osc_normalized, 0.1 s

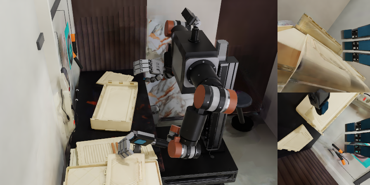R 284 -306 190, 72 -42 -55, -60 2 -80, 68, tips -100 -55 142, -119 -140 144, -91 -156 141, -64 -171 138. L 427 439 112, 19 90 -39, 49 26 83, 57, tips -101 60 139, -110 132 141, -82 147 140, -50 155 133. Camera 501 1559 1322, -9 -82 -56, -99 11 0

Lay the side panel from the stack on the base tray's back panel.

[0.000, 0.000, 0.000, 0.000, 0.000, 0.000, 0.00, 0.000, 0.000, 0.000, 0.000, 0.000, 0.000, 0.000, 0.000, 0.000, 0.000, 0.000, 0.000, 0.002, 0.006, -0.001, 0.000, 0.000, 0.000, 0.18, 0.000, 0.000, 0.000, 0.000, 0.000, 0.000, 0.000, 0.000, 0.000, 0.000, 0.000, 0.000]
